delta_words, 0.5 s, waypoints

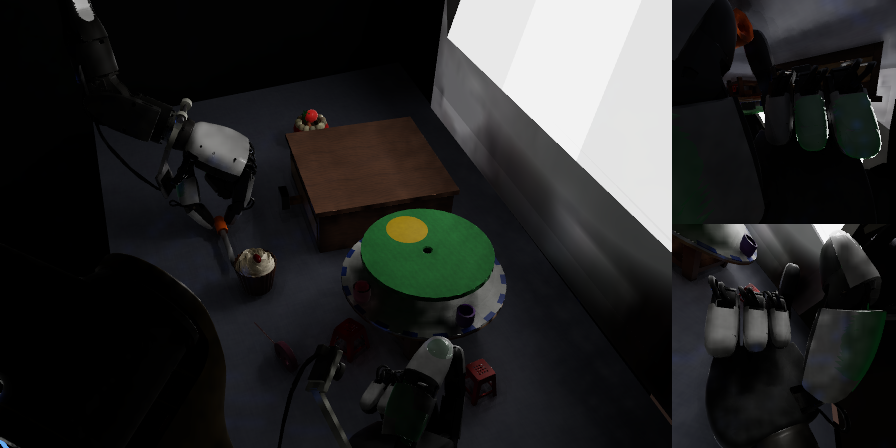R 108 518 426, 69 -61 39, -42 -78 -46, 28, tips 30 101 70, 32 47 74, 19 75 5, 35 73 -7, 50 72 -24. L -178 649 792, 16 74 -65, 96 2 27, 14, tips 39 -97 65, 37 -57 67, 19 -76 8, 34 -74 -5, 46 -74 -24. Camera 667, 0 64 77, 100 0 0

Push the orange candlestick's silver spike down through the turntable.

R right 0 open 6t500500500i500501500 L right 63 up 120 near 6 tipaway 17 cw 24 tipright 20 close 14t500500500
